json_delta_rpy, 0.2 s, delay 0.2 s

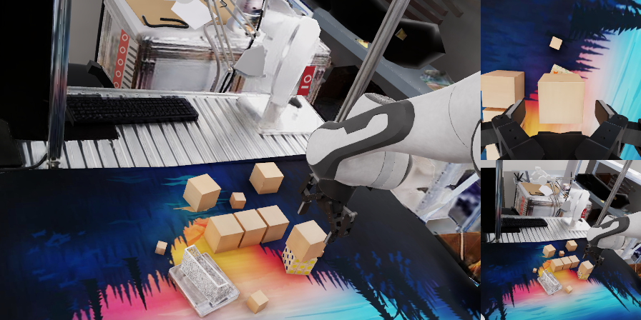R 551 -169 138, 0 0 -100, -98 -18 0, 85. Camera -23 490 822, 67 -48 -57, -38 -88 29

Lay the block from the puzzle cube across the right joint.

{"arm": {"position": {"x": 0.1, "y": 0.0, "z": -6.2}}}
